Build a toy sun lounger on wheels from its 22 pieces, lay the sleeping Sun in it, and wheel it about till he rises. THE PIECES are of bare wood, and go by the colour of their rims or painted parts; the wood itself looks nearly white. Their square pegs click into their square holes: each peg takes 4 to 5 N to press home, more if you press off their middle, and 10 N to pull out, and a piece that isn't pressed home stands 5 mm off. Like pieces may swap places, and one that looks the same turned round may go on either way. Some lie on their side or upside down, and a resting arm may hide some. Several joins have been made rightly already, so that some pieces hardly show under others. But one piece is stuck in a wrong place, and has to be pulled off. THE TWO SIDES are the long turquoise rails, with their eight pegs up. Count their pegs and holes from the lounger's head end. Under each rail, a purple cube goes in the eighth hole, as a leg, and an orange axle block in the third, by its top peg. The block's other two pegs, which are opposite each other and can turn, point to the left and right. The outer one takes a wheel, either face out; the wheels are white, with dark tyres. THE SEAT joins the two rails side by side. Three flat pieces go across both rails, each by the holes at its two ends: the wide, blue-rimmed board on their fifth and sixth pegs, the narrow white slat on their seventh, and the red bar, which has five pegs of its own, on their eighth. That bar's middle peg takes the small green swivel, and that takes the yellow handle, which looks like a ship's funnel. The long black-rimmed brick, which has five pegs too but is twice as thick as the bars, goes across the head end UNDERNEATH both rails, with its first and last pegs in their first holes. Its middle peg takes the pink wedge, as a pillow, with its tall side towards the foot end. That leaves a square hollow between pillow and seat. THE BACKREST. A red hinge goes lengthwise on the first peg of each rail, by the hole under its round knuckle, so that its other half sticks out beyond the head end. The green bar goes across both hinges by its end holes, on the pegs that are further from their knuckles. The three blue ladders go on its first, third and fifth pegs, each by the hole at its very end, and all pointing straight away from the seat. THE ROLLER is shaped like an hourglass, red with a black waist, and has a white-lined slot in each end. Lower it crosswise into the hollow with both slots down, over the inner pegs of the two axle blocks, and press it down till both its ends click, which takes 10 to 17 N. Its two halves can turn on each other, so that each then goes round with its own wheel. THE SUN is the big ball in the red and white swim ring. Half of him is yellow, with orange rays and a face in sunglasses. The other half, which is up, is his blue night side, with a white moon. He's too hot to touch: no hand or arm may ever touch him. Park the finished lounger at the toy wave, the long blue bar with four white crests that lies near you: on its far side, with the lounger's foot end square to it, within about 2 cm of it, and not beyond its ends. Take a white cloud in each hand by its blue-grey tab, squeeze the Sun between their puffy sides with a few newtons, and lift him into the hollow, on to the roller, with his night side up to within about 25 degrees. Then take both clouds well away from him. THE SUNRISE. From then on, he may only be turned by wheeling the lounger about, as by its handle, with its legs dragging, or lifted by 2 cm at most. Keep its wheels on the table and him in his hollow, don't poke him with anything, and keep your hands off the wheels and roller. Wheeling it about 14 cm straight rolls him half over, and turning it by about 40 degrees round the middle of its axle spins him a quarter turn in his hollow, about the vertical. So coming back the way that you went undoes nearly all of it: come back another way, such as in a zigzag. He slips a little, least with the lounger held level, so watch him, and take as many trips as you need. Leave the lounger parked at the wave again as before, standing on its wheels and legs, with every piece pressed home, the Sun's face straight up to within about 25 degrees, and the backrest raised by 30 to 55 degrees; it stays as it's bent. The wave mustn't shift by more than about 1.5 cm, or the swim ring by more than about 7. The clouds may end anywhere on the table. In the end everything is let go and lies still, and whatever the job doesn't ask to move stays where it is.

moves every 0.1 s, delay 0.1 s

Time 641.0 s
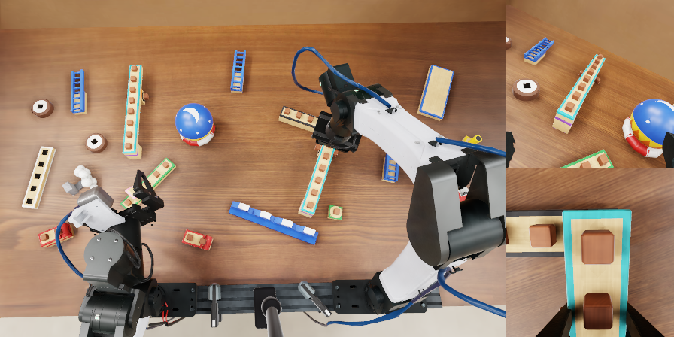C572 R548688332505599515593501463031 L433657299475523594590469532092

hold
R500498502
R500498502
R500498502
R500498502
R499498502
R497497503
R495496503502499500490
R496497502
R497498500
R498499500
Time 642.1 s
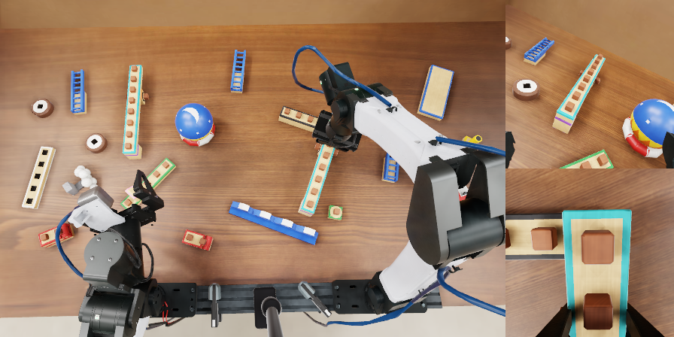C572 R548688332505599515593501463031 L433657299475523594590469532092

R498499500
R497499500
R498499500
hold
hold
R499499499
R499500499
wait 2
R501500498
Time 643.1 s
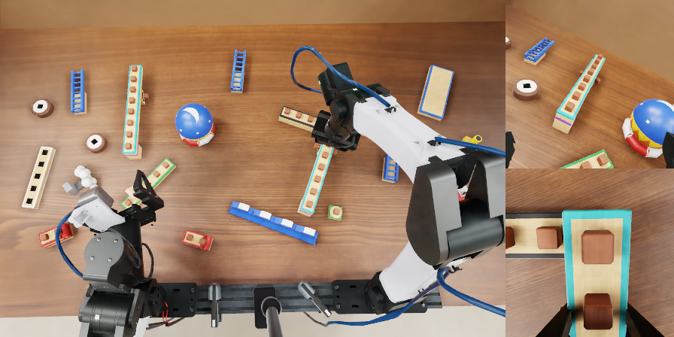C572 R547688333505599515593501464031 L433657299475523594590469532092

R501500498
R501500498
R501500498
R501500498
R501499498
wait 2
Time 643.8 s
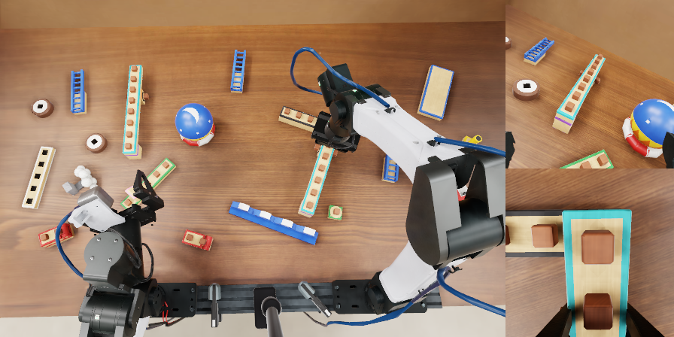C572 R547688332505599515593500464031 L433657299475523594590469532092

hold
hold
hold
hold
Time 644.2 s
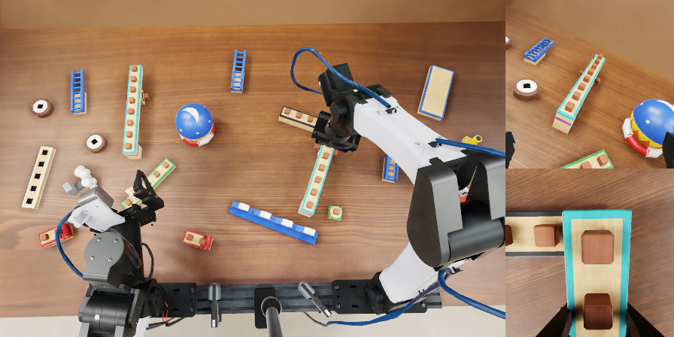C572 R547687332505599515593501464031 L433657299475523594590469532092

R502502500
R504502501499500500490
R504502501
R502501501
R501501501
R501501501
R501501501
R501501501
R501501501
hold
R501501501
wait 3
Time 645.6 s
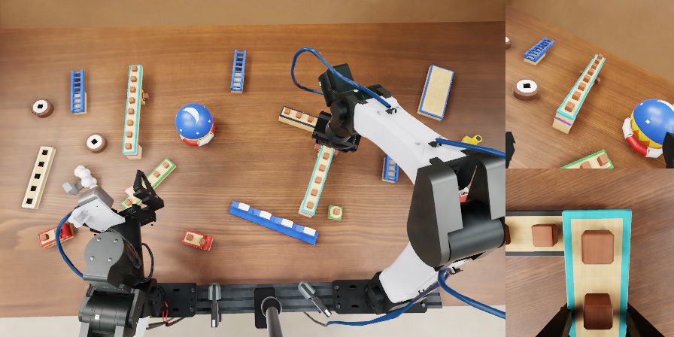C572 R548688332505599515593501464031 L433657299475523594590469532092

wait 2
R499502501
R500504501
R500505500498500500490
R500506499
R499506500
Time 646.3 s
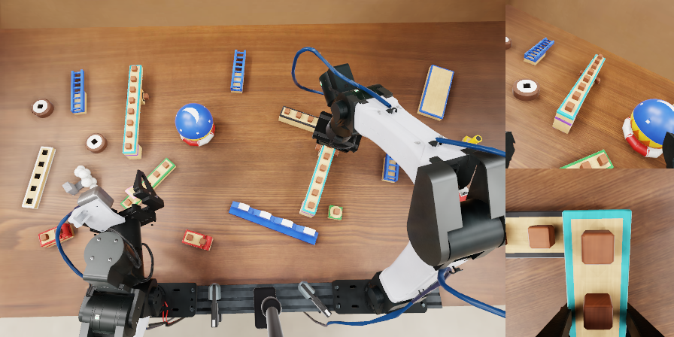C572 R548688332505599515593500464031 L433657299475523594590469532092

R499506500498500500490
R499506499
R499506499
R499504499
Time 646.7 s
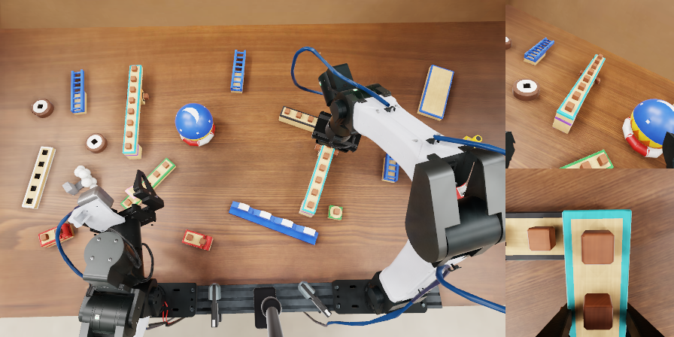C572 R548689332505599514593500464031 L433657299475523594590469532092

R499502500
hold
hold
hold
R498504500502500501490
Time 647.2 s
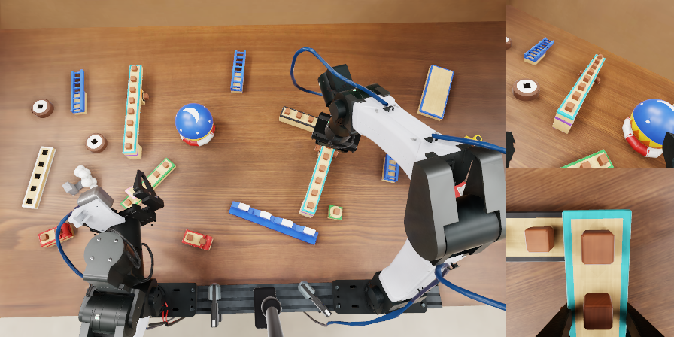C572 R548690332506599513593500464031 L433657299475523594590469532092

R497508501505500501490
R498511497503500500490
R500513489
R501513486497500499490
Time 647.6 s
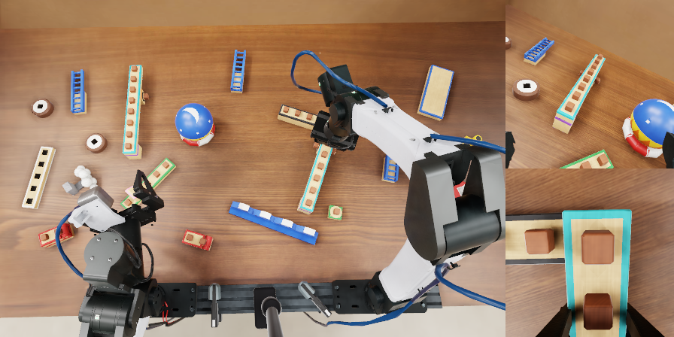C572 R547690334504598518593502464031 L433657299475523594590469532092

R502515485496500499490
R502517483495500499490
R502520482494500499490
R502519482494500499490
R502519482495500499490
R502515485496500499490
R502510487497500499490
R502507489
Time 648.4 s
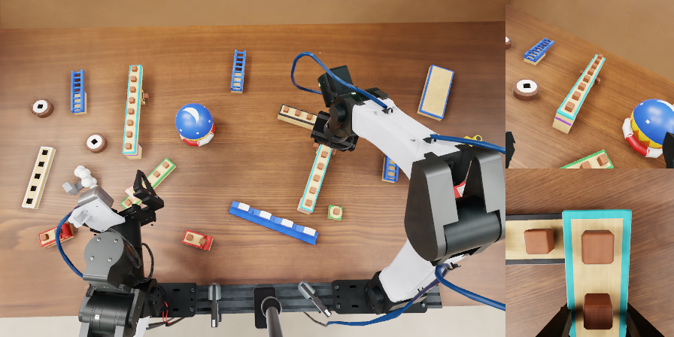C572 R547691334504598518593503464031 L433657299475523594590469532092

R501504490498500499490
R501504490499500499518
R501504490499500499518
R501504490498500499515
R501503491
R501503492
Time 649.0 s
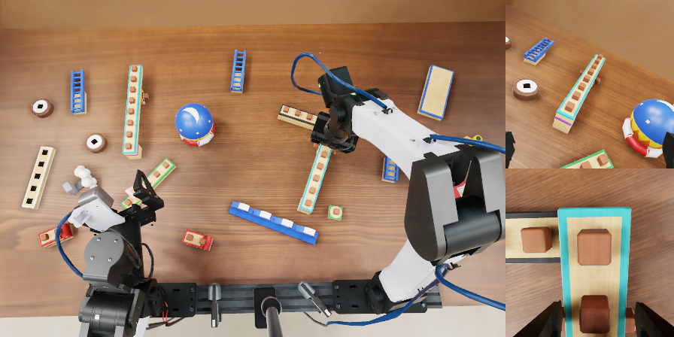C572 R548691334504598518593502464048 L433657299475523594590469532092

R501502493
R501500496
R501499497
R501499498
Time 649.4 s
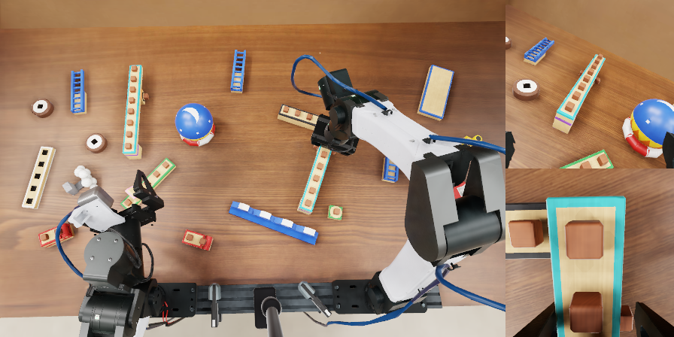C572 R548692332505599516593501464048 L433657299475523594590469532092

hold
hold
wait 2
R499494499502500500500
R498488499
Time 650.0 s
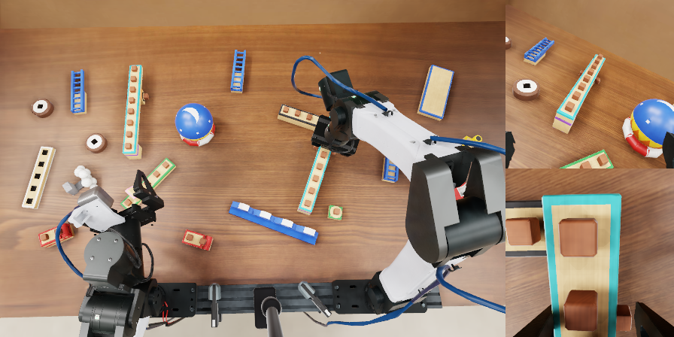C572 R548692332505599516593501464048 L433657299475523594590469532092

R497479499
R498472501
R497465506504501501500
R497460512505501501500
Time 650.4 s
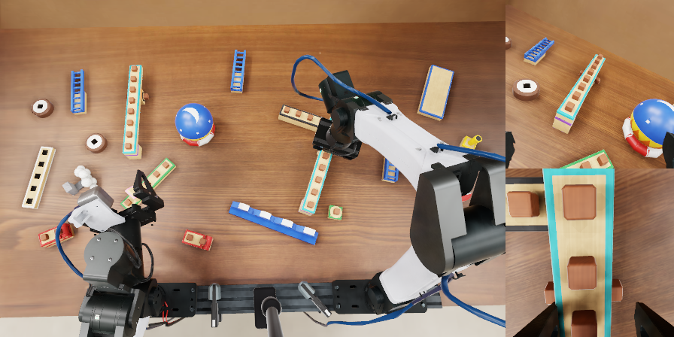C572 R548688328506599513594499465048 L433657299475523594590469532092

R499464525509503499500
R502471534511505498500
R503481530510505498500
R505489528508506497500
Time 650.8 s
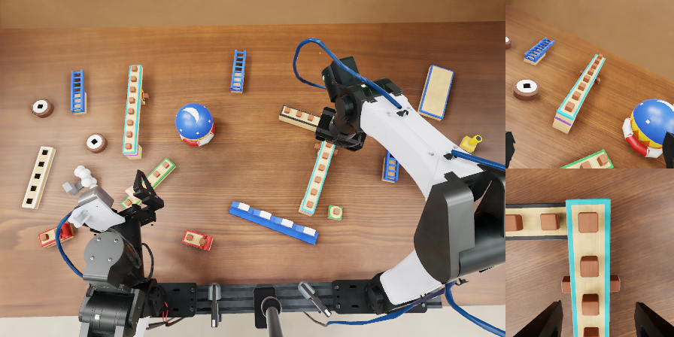C572 R548678332507598519593500463048 L433657299475523594590469532092

R505495527507506497500
R504496530508506497500
R503499527507505497500
R503499522505504498500
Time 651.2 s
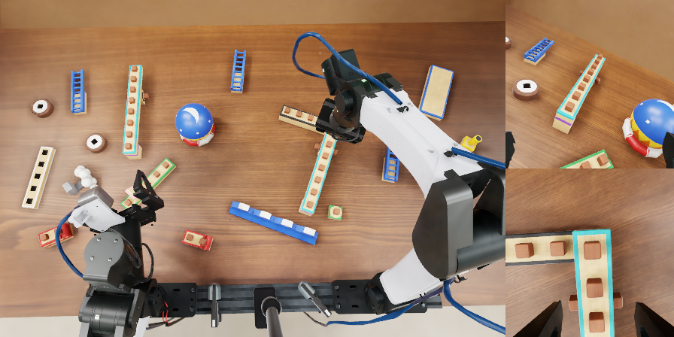C572 R549677336511597523592500460048 L433657299475523594590469532092

R502499521505504498500
R502498522506504499500
R502498523506504499500
R502499523505504498500
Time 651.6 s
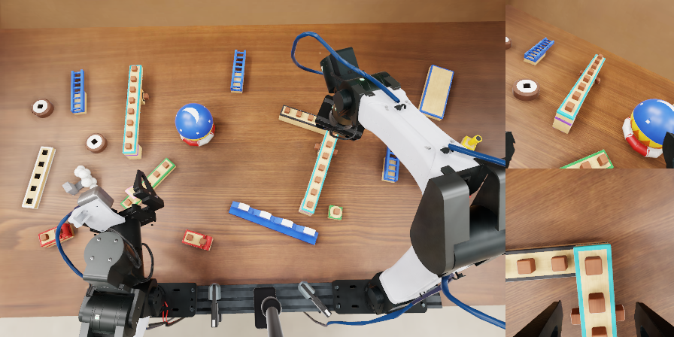C572 R550678339513596526591499458048 L433657299475523594590469532092

R503499522505504498500
R502499519504503499460
R502498516503502499460
R501498515503502500475
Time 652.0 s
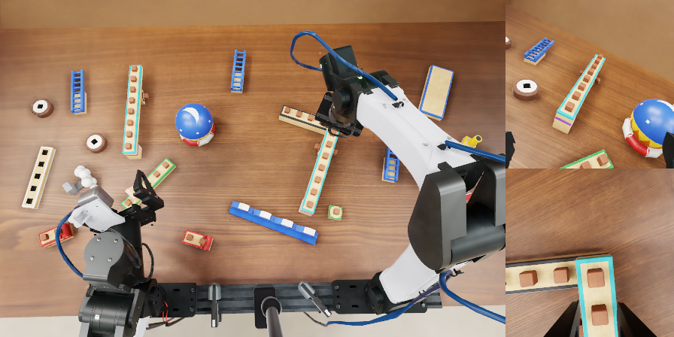C572 R550678341515595528590499456016 L433657299475523594590469532092

R501499515503502500495
R501499514503502500500
R501499514503502500500
R501499510
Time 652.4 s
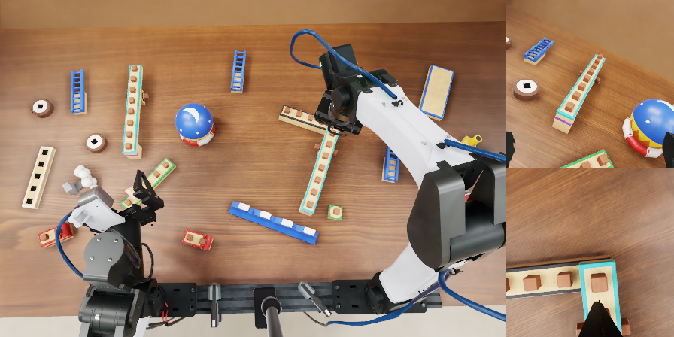C572 R550678343515594529590500456000 L433657299475523594590469532092

R502499507
R502500504
R501500502
hold
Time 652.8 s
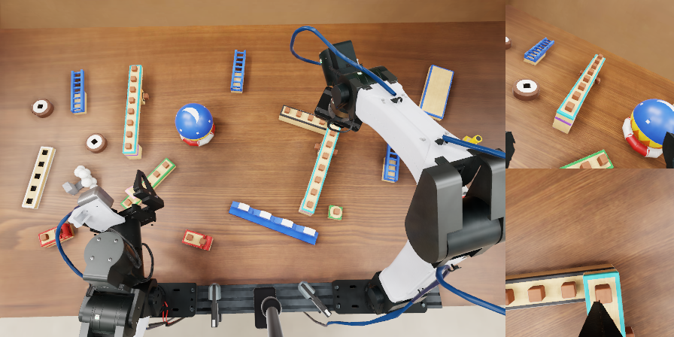C572 R551677345515594530589500455000 L433657299475523594590469532092

hold
R501505500
R502509499
R503514497
R505519493497500499500
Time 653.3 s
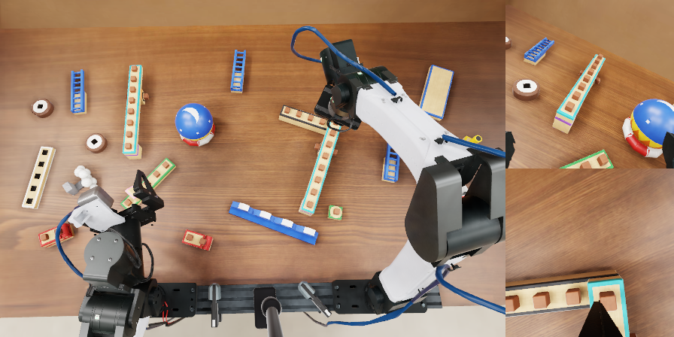C572 R551677347515593533589502454000 L433657299475523594590469532092

R505522489495499499500
R504522487494499499500
R503519488495499499500
R502518489496499499500
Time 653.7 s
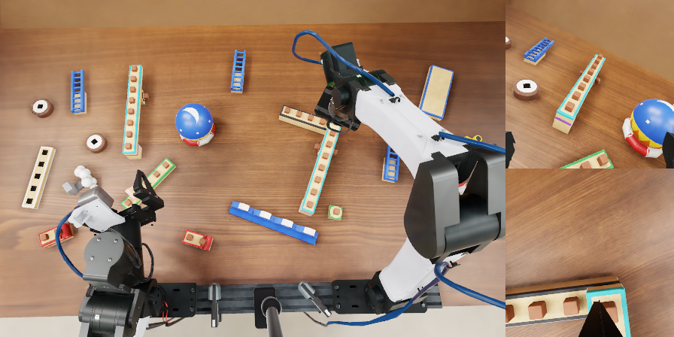C572 R551680347515593533588502453000 L433657299475523594590469532092

R502519487495499499500
R502520485494498499500
R502520484493498499500
R501522483492498499500
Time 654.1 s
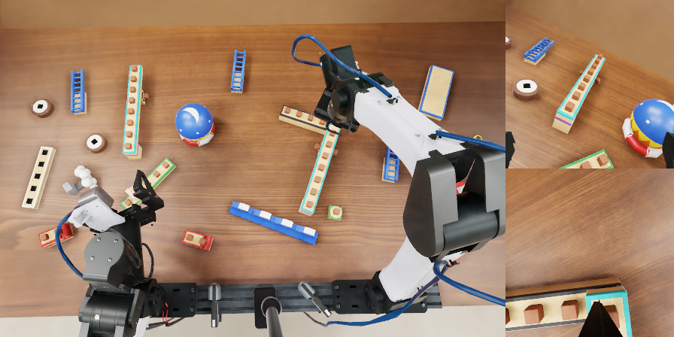C572 R551682347515593534588503453000 L433657299475523594590469532092

R501524482492498499500
R501526481491498499500
R502526482491498499500
R503525483491498499500
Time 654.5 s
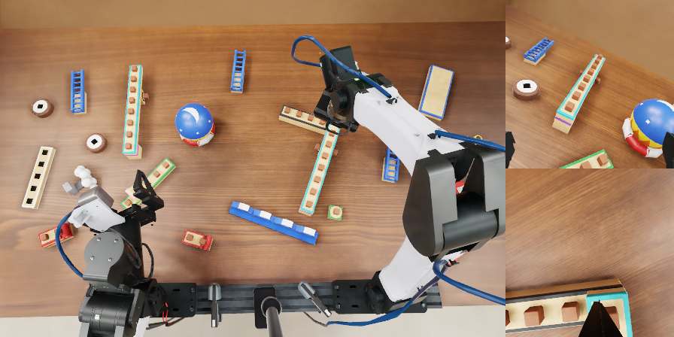C572 R551682348515593534588503453000 L433657299475523594590469532092

R504524484491498499500
R504523485491498499500
R501516485493498499500
R498511484494498499500
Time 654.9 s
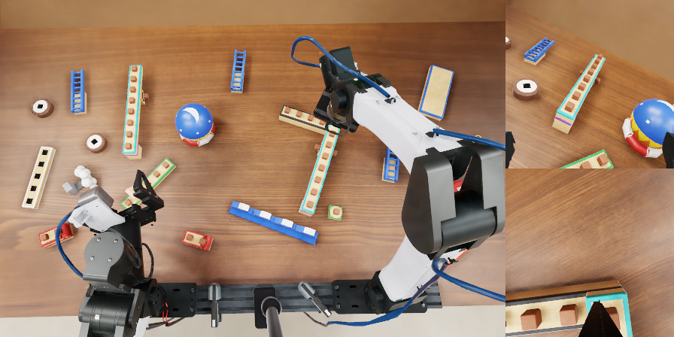C572 R551683348515593533588502453000 L433657299475523594590469532092

R498507485495498499500
R499504487496498499500
R500492488496498499500
R500480488496498499500
R499475490
R497470499502498501500
R496474500504498502500
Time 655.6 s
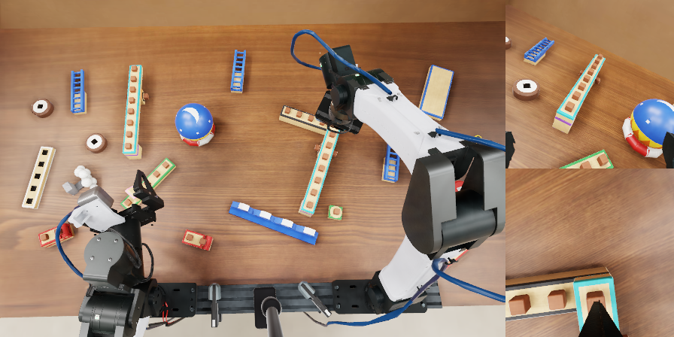C572 R552682344517595527588497453000 L433657299475523594590469532092

R497479500504498502500
R497484498503498501500
R497486498502498501500
R497486498502498501500
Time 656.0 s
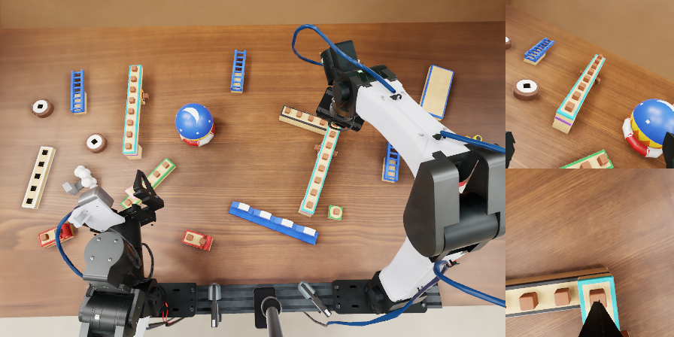C572 R552679345517595528588498453000 L433657299475523594590469532092

R497487498502498501500
R497488499502498501500
R497492499
R497497499
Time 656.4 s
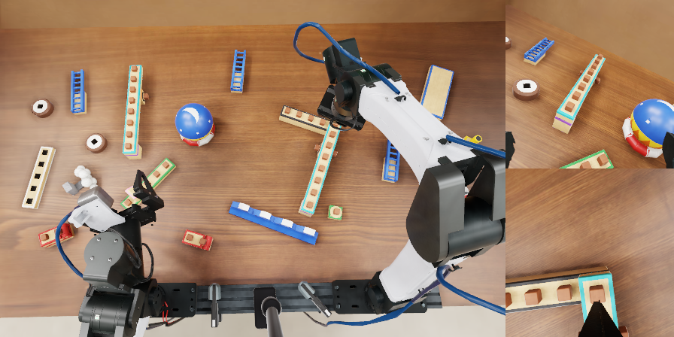C572 R552676345516594530588500453000 L433657299475523594590469532092

R498500499
R499501499
hold
R510494495501500501500 L500494500
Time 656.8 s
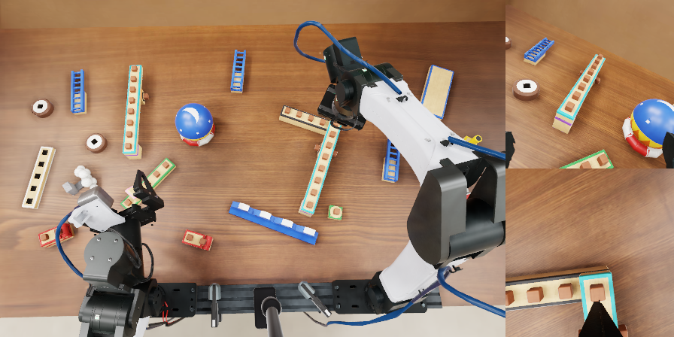C572 R552675345516594530589500454000 L433657299475523594590469532092

R522488492 L501487500
R532483485502500500500 L501480500
R538486478 L500473500
R537492474498500499500 L498473499
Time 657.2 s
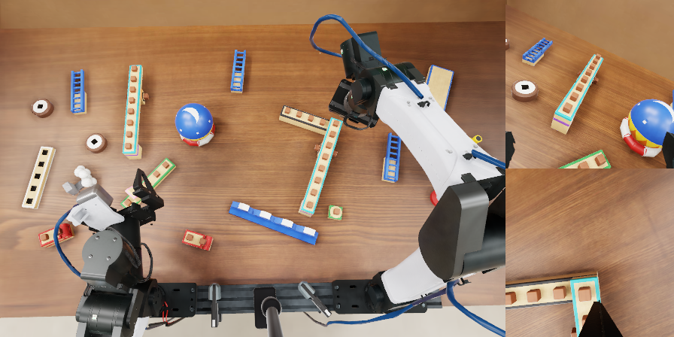C572 R558668344515592535589504454000 L433655299476524594590469531092

R535495472498499500500 L498474500
R534496470498499500500 L498473500
R533496469499498500500 L498473500
R530497468499498499500 L498473502498500501500
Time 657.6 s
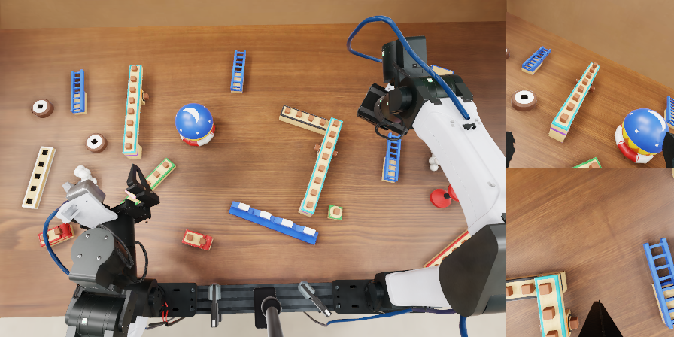C572 R570661337515591538588505453000 L433648299476524594590469531092

R529499466499498499500 L498475504496500502500
R528500466 L499475507495501503500
R527502463498498499500 L499478511492501504500
R525503462499498498500 L500479514490503505500
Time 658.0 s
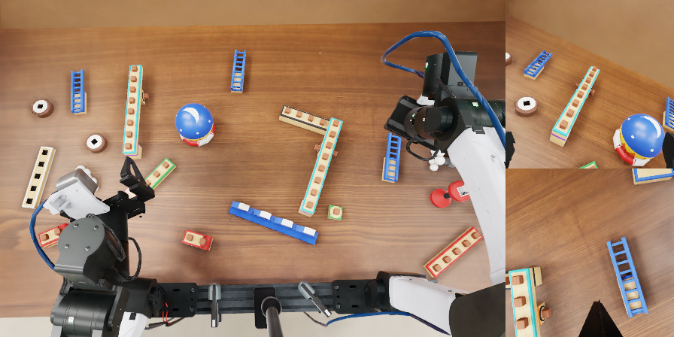C572 R580655328516589542588506452000 L433641301475529592590472533092

R523505461499497498500 L501481517490504505500
R521506460499497498500 L501482521489505506500
R519509459499497498500 L501483525488505506500
R517510459499497498500 L501484528488506506500
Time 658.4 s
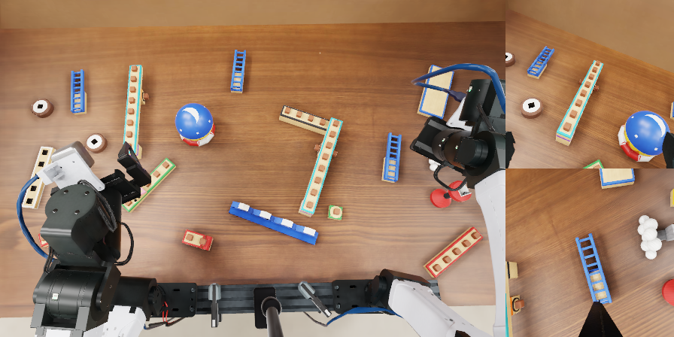C572 R589651316520586547588505452000 L433637306476540588592481534092

R514512459499497497500 L500487534487506505500
R512514459499497496500 L499489539486507505500
R508517465498497497500 L499491536487507504500
R505518473497497498500 L498496536488507503500
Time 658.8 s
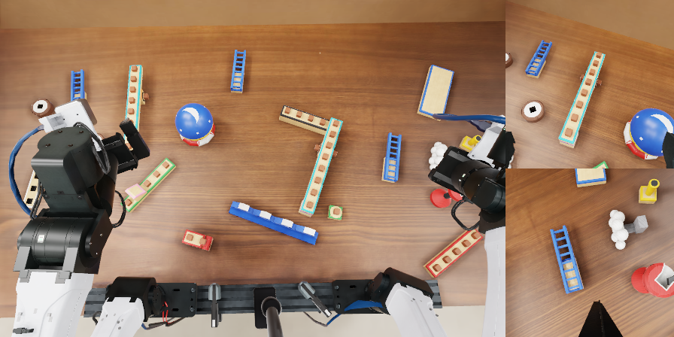C572 R595649303525582551588503452000 L433635318477555580594492532092

R502519478497497499500 L497499537489508503500
R502520479496498500500 L496500542489508503500
R500519485496498501500 L496507541488508502500
R499518492496498502500 L496510540488508501500
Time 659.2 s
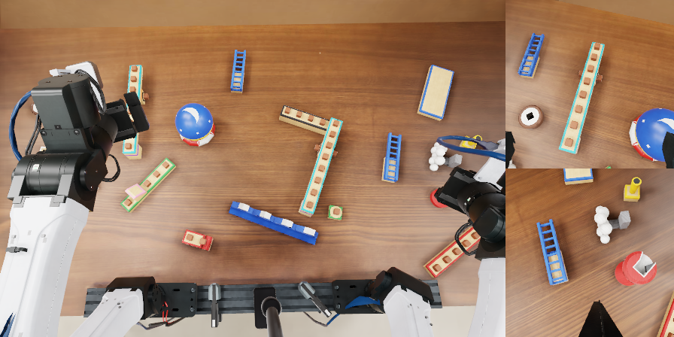C572 R597649295529579553588500453000 L431638331480567572596499527092

R497518497495499503500 L495512540489507501500
R498519497495499504500 L496507528493506501500
R498519497495500504500 L495510527494505500463
R498519497495500504500 L493514528493505499463
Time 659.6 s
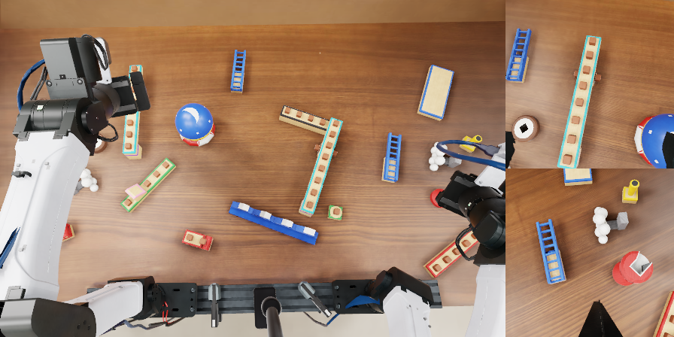C572 R597649295529579554589499454000 L430643342483576563598504522083

R499515498496500503500 L492520535491506499483
R499509500498500502500 L494517524492505499500
R500504500 L495518523493505499500
L493518525494505499500
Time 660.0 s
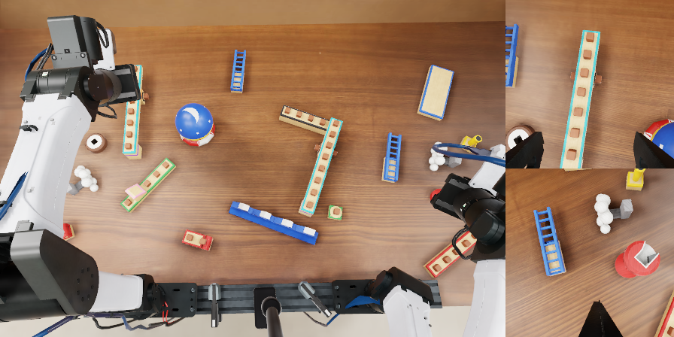C572 R597653294527582551589500454000 L428650350486582555598505518056

L491525531493506498500
L493522521493505498500
L493524519493505498500
L493524521494505498500
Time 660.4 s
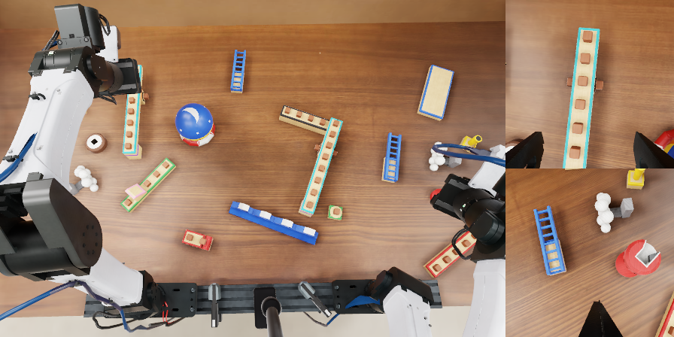C572 R597653294526582551589500454000 L426659357489587548599505513056

L491531525493505497500
L493527517494504498500
L494525514495504497500
L495519513496504497500
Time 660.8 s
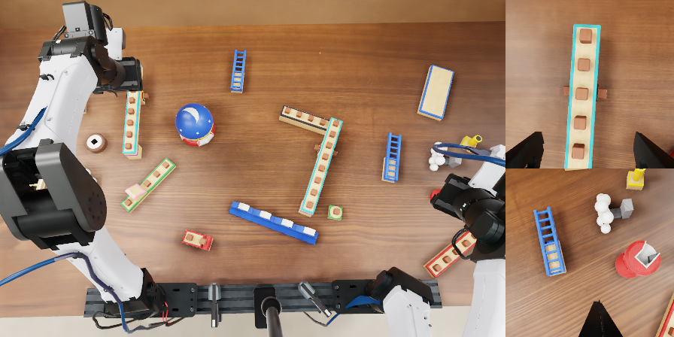C572 R597653294526582551589500454000 L424669363493591540600504509056

L493519514497504497500
L494521511496503498500
L496517508497503498500
L497513508498502498500
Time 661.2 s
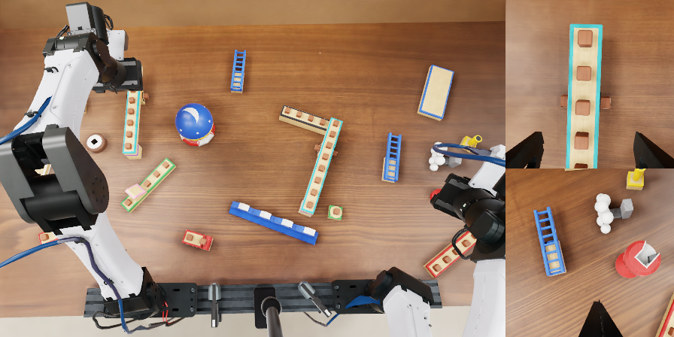C572 R597653294526582551589500454000 L423674366495593537600503507056

L496511507498502498500
L495511506498502498500
L496512505498502498500
L496511505498501498500
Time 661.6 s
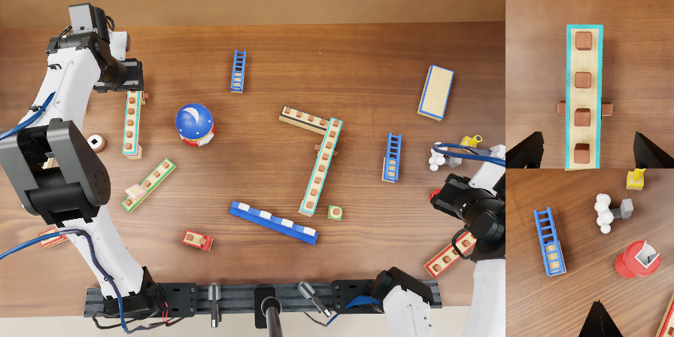C572 R597653294526582551589500454000 L422677368496593536600502505056

L497511505498501498500
L497509505
L497507504
L497505503
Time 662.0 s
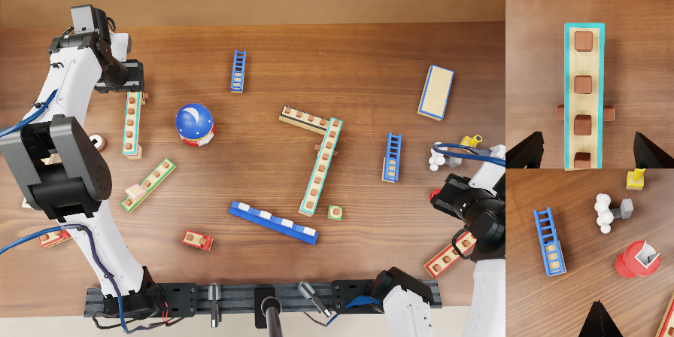C572 R597653294526582551589500454000 L422680368497594534600502505056

L497503502
L497503502
L497503502
L497503502
L498504502
